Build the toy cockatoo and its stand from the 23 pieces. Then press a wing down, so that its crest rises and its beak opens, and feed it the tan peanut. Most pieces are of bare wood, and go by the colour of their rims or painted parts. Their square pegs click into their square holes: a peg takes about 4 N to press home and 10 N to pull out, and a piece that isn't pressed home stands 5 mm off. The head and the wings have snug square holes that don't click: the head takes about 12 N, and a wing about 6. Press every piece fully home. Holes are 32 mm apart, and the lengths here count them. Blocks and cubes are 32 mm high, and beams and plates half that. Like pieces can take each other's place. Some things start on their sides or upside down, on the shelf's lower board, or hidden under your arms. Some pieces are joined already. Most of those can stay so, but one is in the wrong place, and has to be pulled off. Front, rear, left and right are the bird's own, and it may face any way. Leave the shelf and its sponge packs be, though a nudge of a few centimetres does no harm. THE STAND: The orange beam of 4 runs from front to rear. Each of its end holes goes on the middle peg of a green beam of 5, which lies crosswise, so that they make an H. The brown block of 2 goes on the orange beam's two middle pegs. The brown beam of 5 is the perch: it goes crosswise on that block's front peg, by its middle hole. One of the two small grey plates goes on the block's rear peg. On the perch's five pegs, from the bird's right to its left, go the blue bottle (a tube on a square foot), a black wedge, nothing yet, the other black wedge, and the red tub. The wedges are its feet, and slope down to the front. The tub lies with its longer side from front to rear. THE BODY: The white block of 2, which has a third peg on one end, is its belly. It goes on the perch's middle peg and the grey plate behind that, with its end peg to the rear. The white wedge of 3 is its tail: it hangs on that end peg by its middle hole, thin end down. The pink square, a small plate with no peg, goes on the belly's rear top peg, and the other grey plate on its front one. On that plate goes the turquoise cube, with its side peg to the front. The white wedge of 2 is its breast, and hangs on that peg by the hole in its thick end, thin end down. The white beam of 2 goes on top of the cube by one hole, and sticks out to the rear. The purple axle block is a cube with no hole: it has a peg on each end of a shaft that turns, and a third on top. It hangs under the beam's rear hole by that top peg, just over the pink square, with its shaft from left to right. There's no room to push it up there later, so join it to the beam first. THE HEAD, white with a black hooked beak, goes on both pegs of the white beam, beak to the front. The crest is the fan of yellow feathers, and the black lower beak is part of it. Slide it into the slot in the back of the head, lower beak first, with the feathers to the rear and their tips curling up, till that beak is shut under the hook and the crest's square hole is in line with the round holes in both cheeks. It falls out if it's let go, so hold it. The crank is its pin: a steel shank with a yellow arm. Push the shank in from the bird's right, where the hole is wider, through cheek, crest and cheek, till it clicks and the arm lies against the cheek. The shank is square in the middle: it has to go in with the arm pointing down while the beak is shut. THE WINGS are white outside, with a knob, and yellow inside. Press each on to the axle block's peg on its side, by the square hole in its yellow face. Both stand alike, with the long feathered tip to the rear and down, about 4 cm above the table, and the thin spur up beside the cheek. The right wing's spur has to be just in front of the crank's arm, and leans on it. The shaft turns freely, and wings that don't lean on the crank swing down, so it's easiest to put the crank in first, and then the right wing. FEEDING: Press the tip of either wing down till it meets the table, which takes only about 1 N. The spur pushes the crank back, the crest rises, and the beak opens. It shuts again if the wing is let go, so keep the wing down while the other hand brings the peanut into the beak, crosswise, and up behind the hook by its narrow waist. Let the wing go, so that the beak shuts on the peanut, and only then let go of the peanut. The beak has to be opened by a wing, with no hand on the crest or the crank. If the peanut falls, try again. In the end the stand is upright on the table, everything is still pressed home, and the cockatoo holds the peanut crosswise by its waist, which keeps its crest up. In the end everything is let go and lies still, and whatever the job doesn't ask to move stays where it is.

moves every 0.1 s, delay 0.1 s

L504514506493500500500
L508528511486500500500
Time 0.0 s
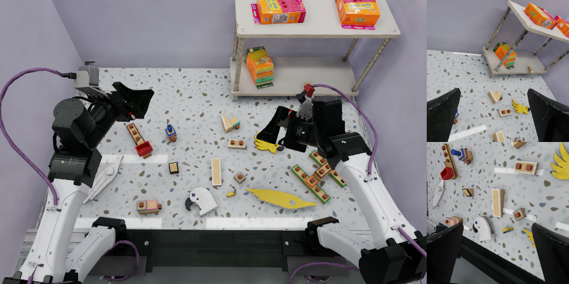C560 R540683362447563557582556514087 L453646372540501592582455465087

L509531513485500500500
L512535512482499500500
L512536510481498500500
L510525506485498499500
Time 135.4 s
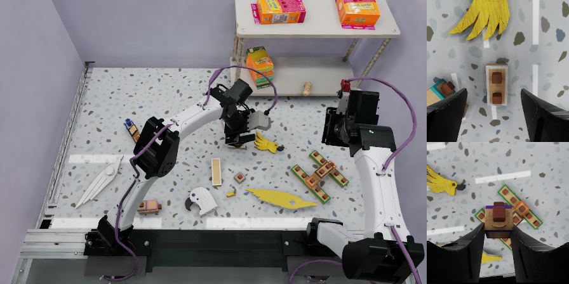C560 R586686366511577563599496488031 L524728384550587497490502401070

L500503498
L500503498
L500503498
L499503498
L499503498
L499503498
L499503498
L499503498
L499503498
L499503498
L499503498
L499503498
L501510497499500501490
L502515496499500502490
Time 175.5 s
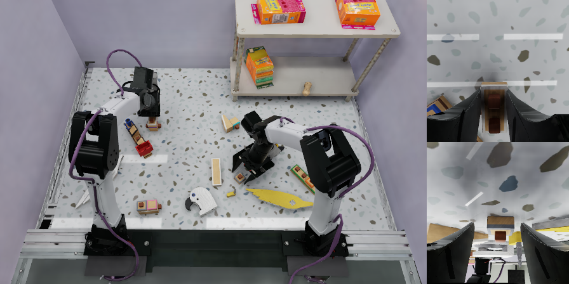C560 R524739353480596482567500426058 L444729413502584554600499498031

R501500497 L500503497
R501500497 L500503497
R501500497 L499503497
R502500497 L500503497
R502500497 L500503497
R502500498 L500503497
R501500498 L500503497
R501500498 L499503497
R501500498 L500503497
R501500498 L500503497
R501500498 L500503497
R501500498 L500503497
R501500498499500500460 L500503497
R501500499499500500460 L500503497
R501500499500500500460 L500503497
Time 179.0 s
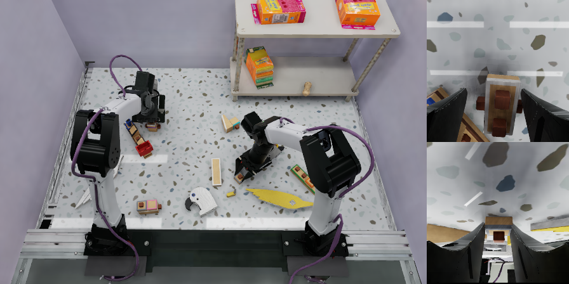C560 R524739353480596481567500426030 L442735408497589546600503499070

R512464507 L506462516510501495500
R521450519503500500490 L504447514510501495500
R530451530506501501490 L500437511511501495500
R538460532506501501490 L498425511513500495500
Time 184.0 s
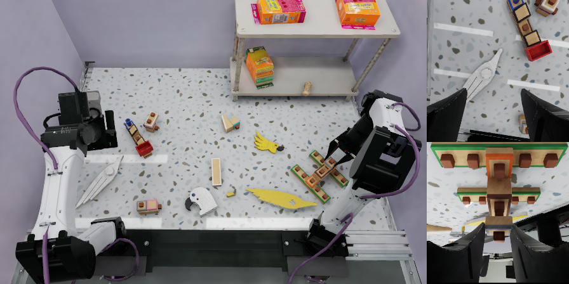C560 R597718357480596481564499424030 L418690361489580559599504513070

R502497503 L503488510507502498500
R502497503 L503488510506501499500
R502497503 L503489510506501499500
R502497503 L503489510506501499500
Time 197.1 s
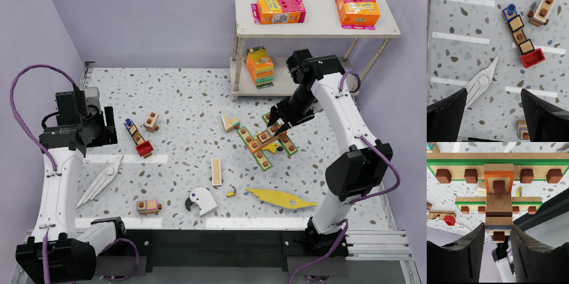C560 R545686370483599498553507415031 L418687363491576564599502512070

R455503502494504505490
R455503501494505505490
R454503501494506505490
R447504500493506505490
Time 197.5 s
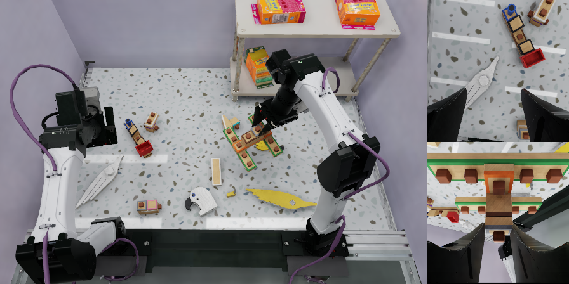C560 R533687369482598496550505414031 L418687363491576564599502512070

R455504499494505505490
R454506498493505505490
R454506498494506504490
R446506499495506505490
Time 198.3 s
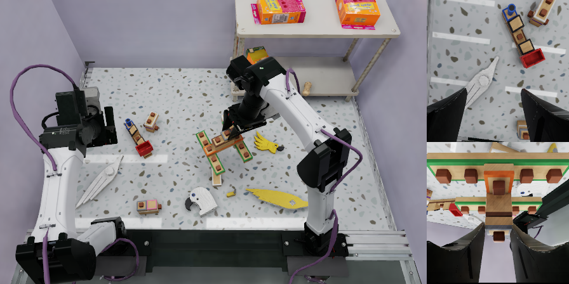C560 R511690367481598491545501411031 L418687363491576564599502512070

R452508501496503506490
R451511500496503506490
R452513501496504506490
R447514503496505506490
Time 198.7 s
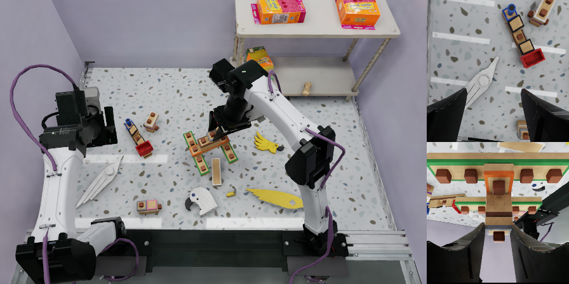C560 R500693367480598491543500410031 L418687363491576564599502512070

R454513501496503506490
R456519505496502506490
R460524509496503506490
R457527516496503507490
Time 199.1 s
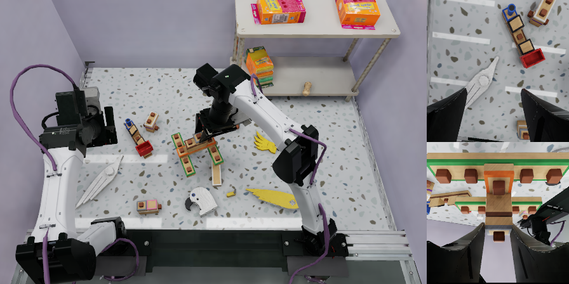C560 R490697368479597491541500409031 L418687363491576564599502512070

R461535519496502506490
R466538522496501506490
R475530516497500506490
R481524514497500506490
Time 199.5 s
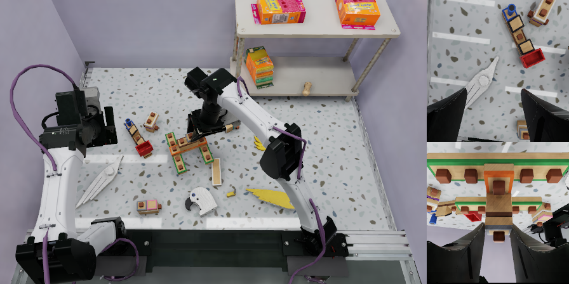C560 R482708374479597489538498408031 L418687363491576564599502512070

R485519514498500506490
R486521513498500506490
R488525513498500506490
R490526511498500505490
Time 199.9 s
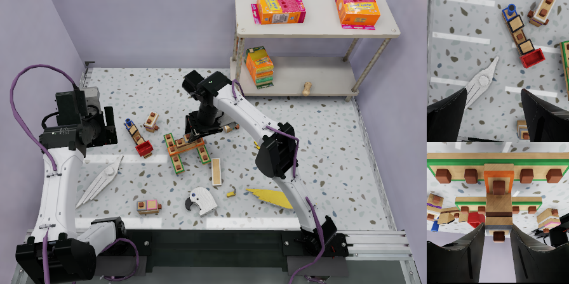C560 R480713377478597490538499407031 L418687363491576564599502512070

R491525508497499505490
R490517505497498505490
R489515503498498505490
R491518501497498505490
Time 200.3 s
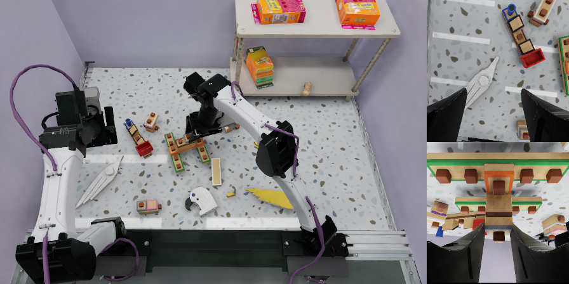C560 R480717380477597490537499407031 L418687363491576564599502512070

R491516500497498504490
R492514499497498504490
R490509501498499505490
R491510500498499505490
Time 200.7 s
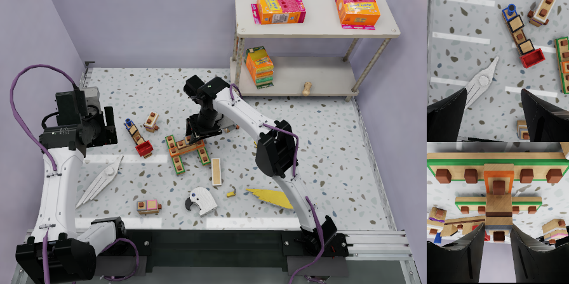C560 R480721380478597490537499407031 L418687363491576564599502512070

R492511499497498505490
R492509499497498505490
R492507499498498505490
R493507499498499504490
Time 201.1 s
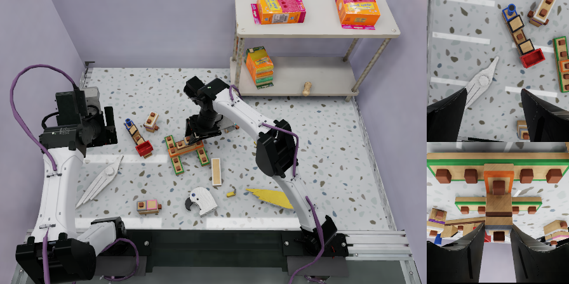C560 R480722380477597489537499407031 L418687363491576564599502512070

R494507499498499503490
R495506499498499503490
R496505499498499502490
R495505499
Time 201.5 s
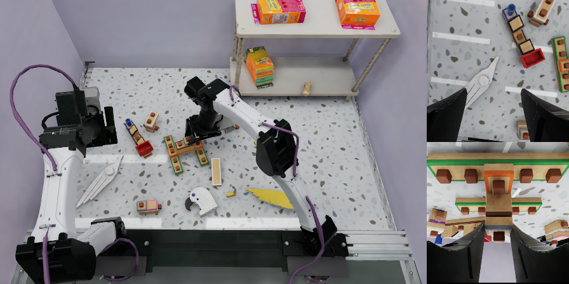C560 R479723380475596489537499407031 L418687363491576564599502512070

R495506498
R495506499
R495505500
R496505500
R496506500
R495505500
R495505500
R495505499
R495505500
R495505500
R495505500
R495505500
R495505500
R495505500
R495505500
R495505499
R496506499
R496506499
R496506499
R496506499
R496506499
R497506499
R496506499
R496506499
R496506499
R497506500
R497506500
R497506499
R496506499
R496506499
R496506499
R496506499
R496506499499499502540
R497506499499499502540
R497506499499499502538
R498505498498499501505
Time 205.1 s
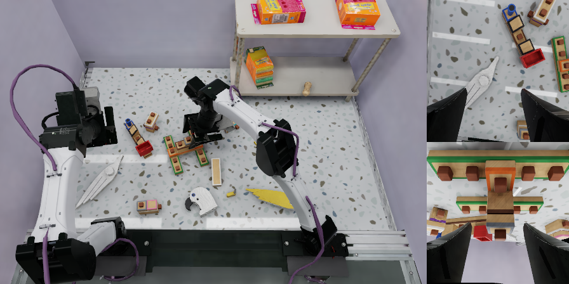C560 R479723381474596489537499407067 L418687363491576564599502512070

R499503498
R499503498
R499503498
R500500499499500500500 L505505508494497496500
R502497499500500499500 L510510515488494492500
R510485504503498500500 L513515520483491489500
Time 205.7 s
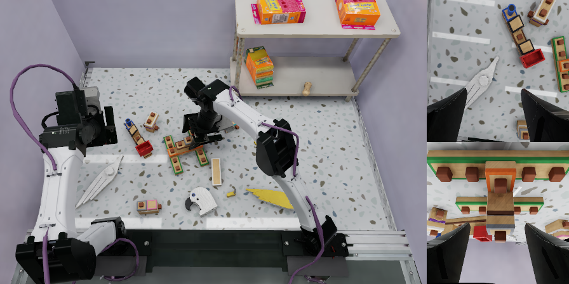C560 R478723381474596489538499407069 L418687364491577563599501513070

R517473508505496500500 L516520520480489488500
R517471508506496501500 L514517509484490490500
R526463512508494502500 L514515506484490491500
R532459513511492502500 L515515504484489492500
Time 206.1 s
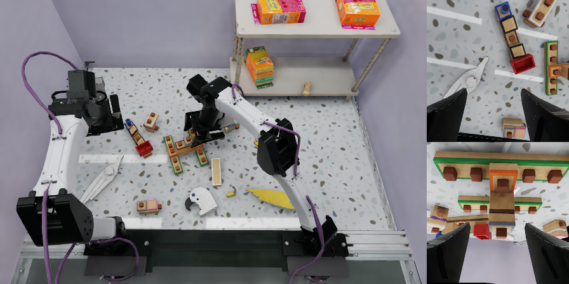C560 R481721382473596490540501408069 L422691372495587550598494520070

R532460510511491501500 L514514505484490492500
R537461509512491500500 L515519505483490493500
R539465507512490499500 L514520502483490494500
R542468506512489498500 L516519503483489494500
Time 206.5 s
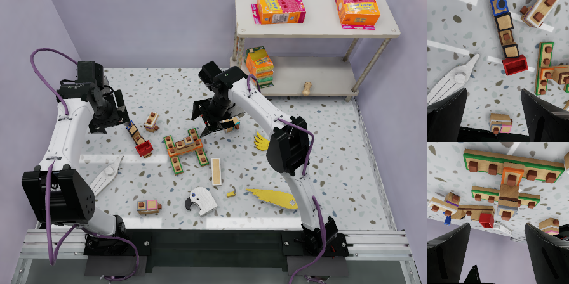C560 R489711387471596497545511412069 L425695377497592538595491529070

R544468507514488498500 L517521503482489495500
R546468507515488498500 L517523502481488495500
R546469505515487497500 L516524500481489496500
R546469505516487497500 L515523497482489497500
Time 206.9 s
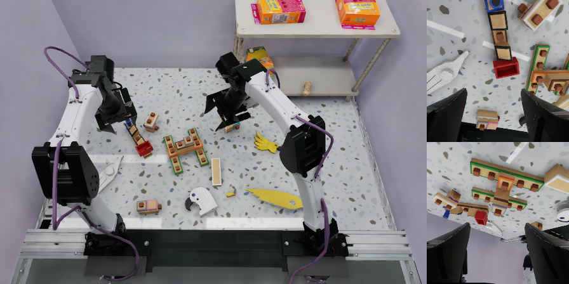C560 R501703389471596503553519417069 L429701381499597526592491538070

R545471505517487496500 L514521495483490498500
R546474503517487495500 L514519494484490498500
R546475503518487495500 L512519494486492499500
R546476502518487494500 L510520493487492499500
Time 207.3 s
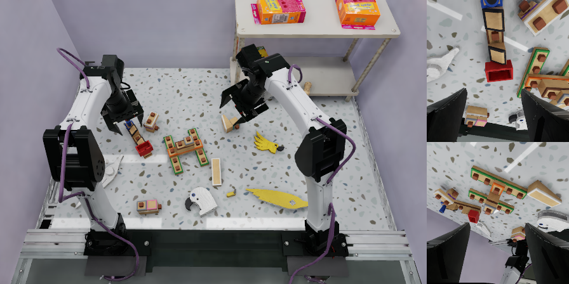C560 R514696390473595512562527426069 L432707384499599514588494547070

R546477502518487494500 L509521492487493499500
R547478501518487492500 L508519492489495500500
R547480499518487491500 L507518492491496500500
R547482498518487491500 L506516491493497500500
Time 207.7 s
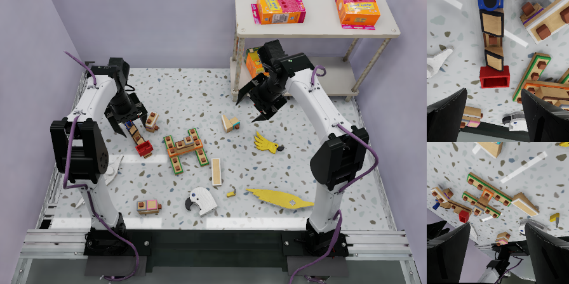C560 R528690389475594521570533437069 L434712385499600507586497551070

R548483496518487490500 L505515490494498500500
R548484495518488489500 L503516489493498500500
R546485496518488488500 L503518488493499500500
R546487494518488487500 L503517488493499500500
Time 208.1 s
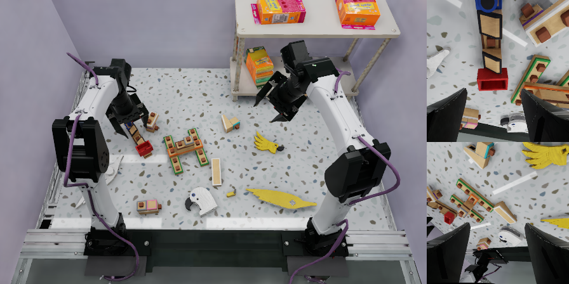C560 R541685386479593531578535449069 L434714385499600507585497552070

R546489493517488486500 L503517487493499500500
R544491493516489486500 L503515487493499500500
R544492492516489485500 L503514487493499500500
R545493491516489484500 L503512487493499500500
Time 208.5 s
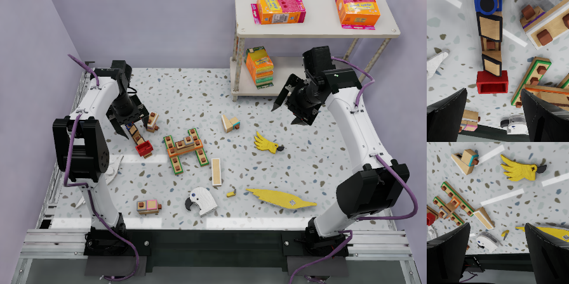C560 R554682381484590540586532461069 L434715385499600507585497553070

R541495492514490484500 L503512487492499500500
R542496491514490483500 L503512486492499500500
R543497490514490481500 L503511486492499500500
R539500491513491482500 L503511487492499500500
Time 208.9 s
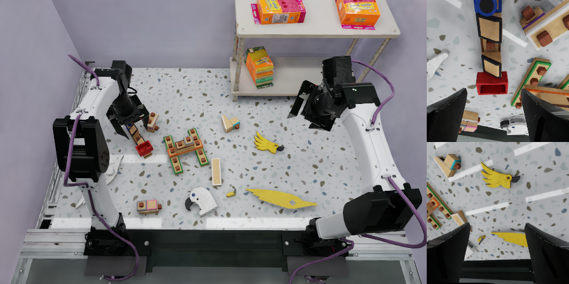C560 R566681376491587548593525472069 L434716386499600507585497553070

R538499490512491482500 L503510487493499500500
R535499493512492483500 L503510486493499500500
R528500497509493485500 L503510487493499500500
R525501498508495486500 L503510487493499500500
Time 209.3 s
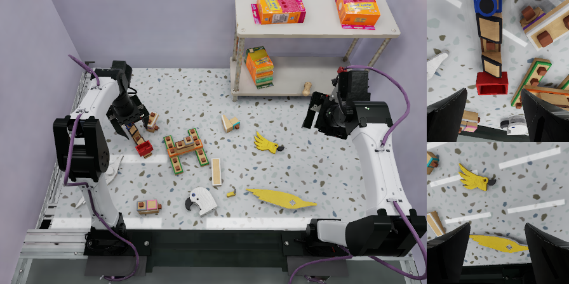C560 R576682369499584555597514480069 L434716386499600507585497553070

R521501500508495487500 L503510486493499500500
R519503500507496489500 L503510486493499500500
R519502500507497490500 L503510486493499500500
R516500503507498491500 L503510486493499500500
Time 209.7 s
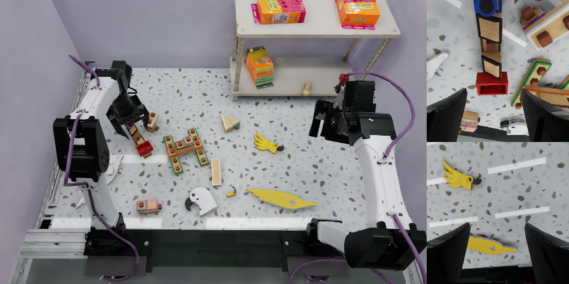C560 R580684366504582557599505486069 L434716386499600507585497553070

R514501504506498492500 L503510486493499500500
R512500505505499493500 L503509488493499500500
R511501506505499494500 L502506491495500500500
R511502505505500494500 L501503494496500500500
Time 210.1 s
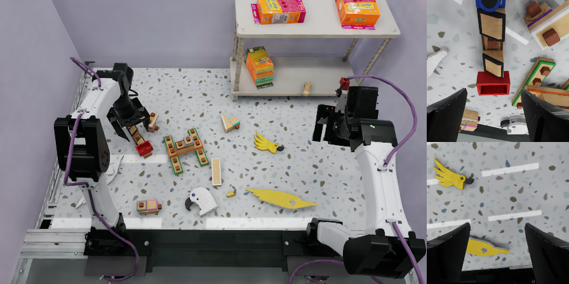C560 R583685365506580559599501488069 L435718384499600504585498553070

R510502505505500495500 L501501495
R508501506505501496500 L501501495
R507500508505501497500 L501501495
R506500508505501497500 L500500495
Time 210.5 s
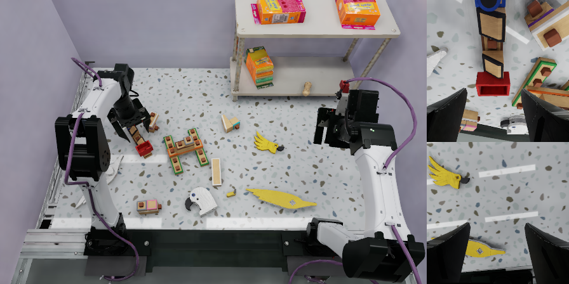C560 R584687364507580560599499489069 L435718384499600504585499553070

R506499508504501497500 L500500495
R506498508504501497500 L500500495
R506497508504501497500 L500500495
R506497508504501497500 L500500495
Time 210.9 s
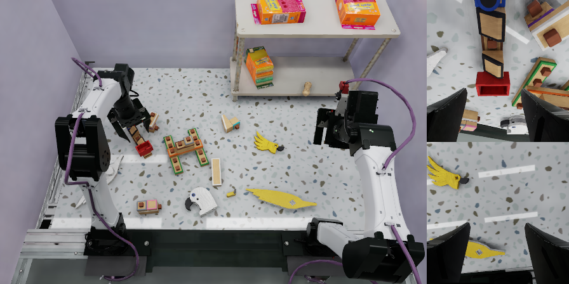C560 R584687364508580560599498489069 L435718384499600504585499553070

R505497508504501498500 L500501496
R505497508504501498500 L500500497
R505497508504501498500
R505497508504501498500
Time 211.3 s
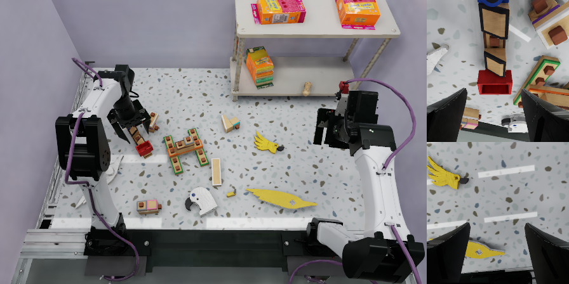C560 R584687364508580560599498490069 L435718383499600501585500553070

R505497508504501498500
R505497507504501498500
R504499504503501498500
R502500502
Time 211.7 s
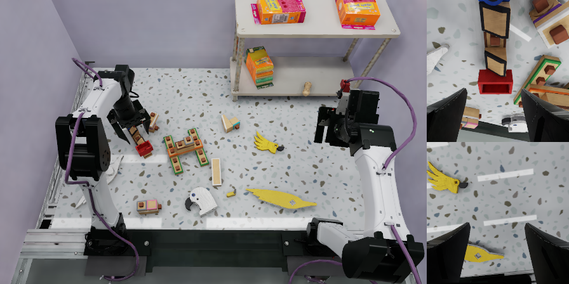C560 R585687366509578562599498489069 L435718382499600501585500553070

hold
hold
hold
hold
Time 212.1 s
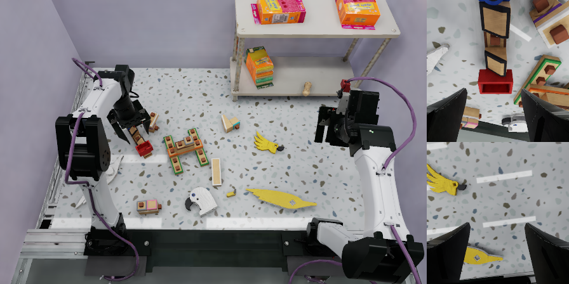C560 R586687366510577563599497488069 L435718382499600501585500553070

hold
hold
hold
hold
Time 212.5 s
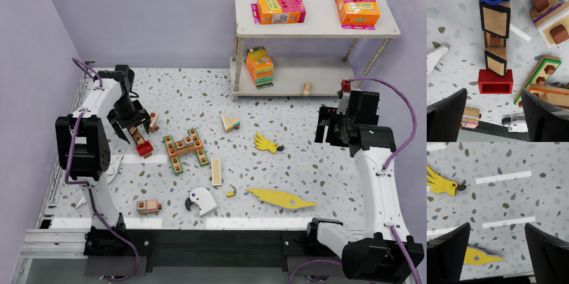C560 R586686366510577563599496488069 L435718382499600501585500553070

hold
L501514501500500500489
L502527500500500500489
L502529500500500500491
L502534499
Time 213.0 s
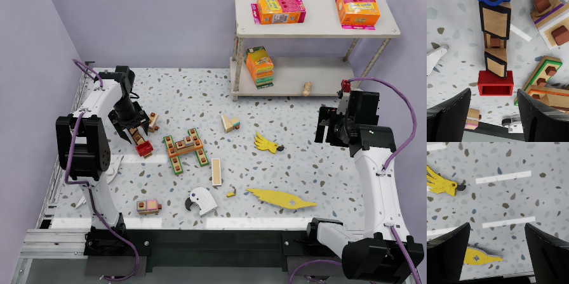C560 R586687366510577563599496488069 L435721382499600500585501553060

L501531503
L500528504
L500526503
L500523503
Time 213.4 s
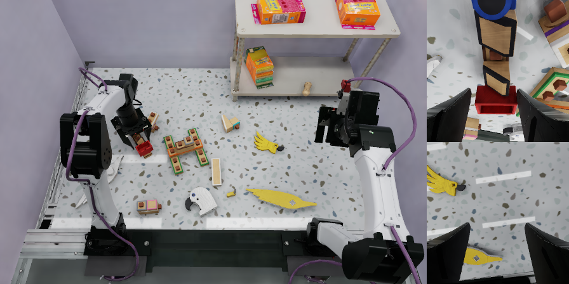C560 R586687366510577563599496488069 L435728381499600499585501553059

L500520502
L500518502
L500517501
L500517500
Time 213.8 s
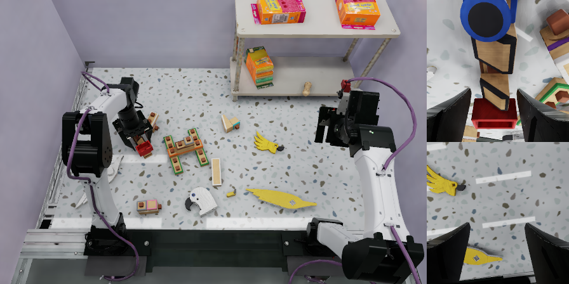C560 R586687366510577563599496488069 L435732382499600500585501553059

L500517499
L500514498
L500511498
L500509498
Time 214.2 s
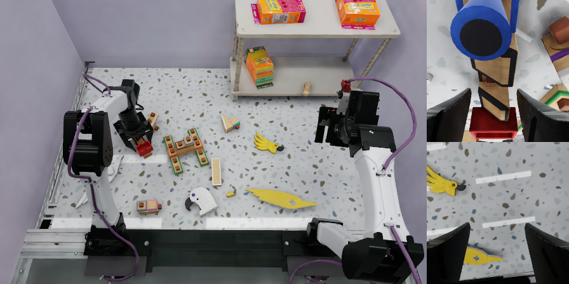C560 R586687366510577563599496488069 L436735382499600500585501553059

L500508498
L500508498
L500507497
L500507497
L500507497
L500507497
L500507497
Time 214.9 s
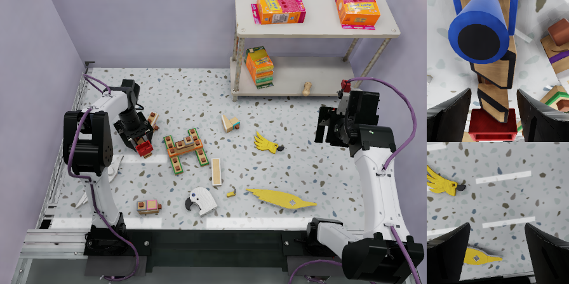C560 R586687366510577563599496488069 L436735382499600501585500553059

L500507497
L500505499
L500502500
hold
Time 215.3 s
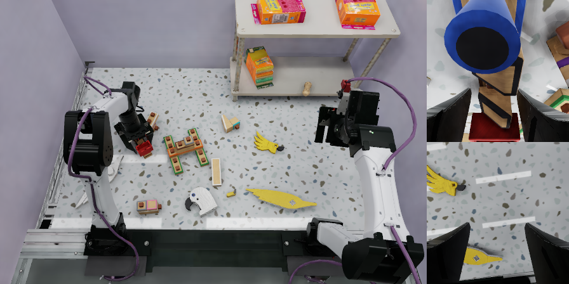C560 R586687366510577563599496488069 L436737382499600500585501553059

hold
hold
L500500500500500500460
L500500500500500500460
L500500500500500500460
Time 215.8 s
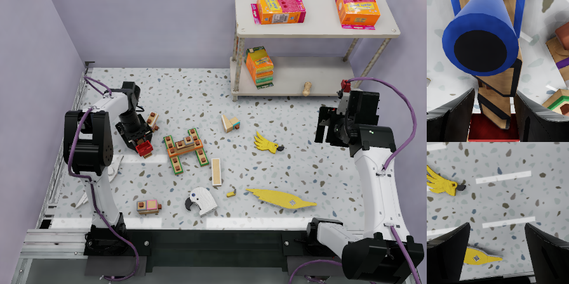C560 R586687366510577563599496488069 L436737382499600500585501553050

L500500500500500500460
L500500500500500500460
hold
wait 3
L500500500500500500514
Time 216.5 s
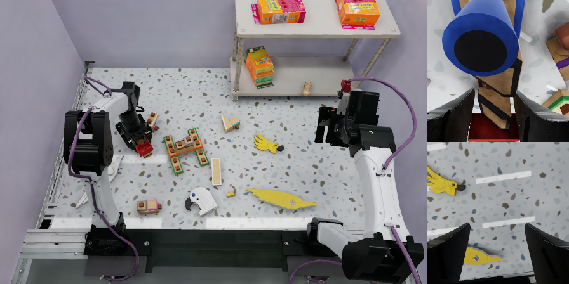C560 R586687366510577563599496488069 L436737382499600500585501553050

L500500500500500500514
L500500500500500500514
hold
hold
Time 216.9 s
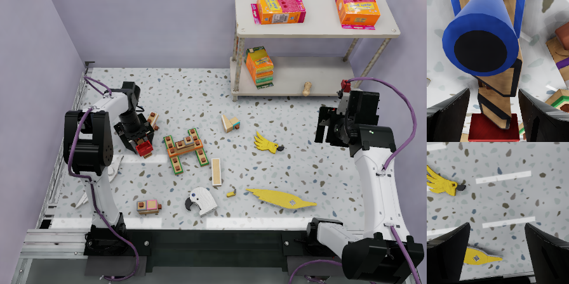C560 R586687366510577563599496488069 L436737382499600500585501553063

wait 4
L497494505
L493488510
L490481516
L487474522
L484468522
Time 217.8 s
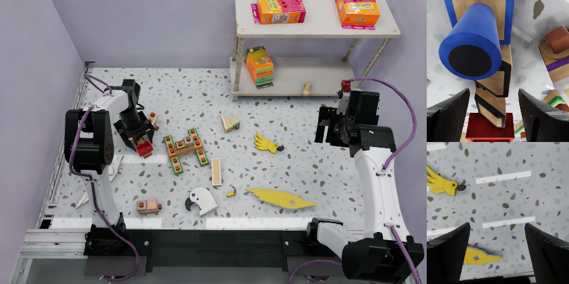C560 R586687366510577563599496488069 L436735385499600501585500553063

L481466520
L488467504
L497469490497501500500
L505472477496502500500
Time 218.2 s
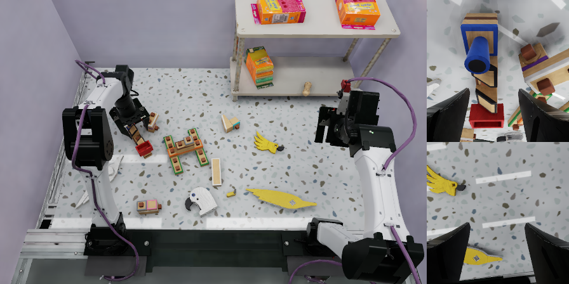C560 R586687366510577563599496488069 L432728392499600503584499554063

L507469476
L508467479
L509467480
L506473484
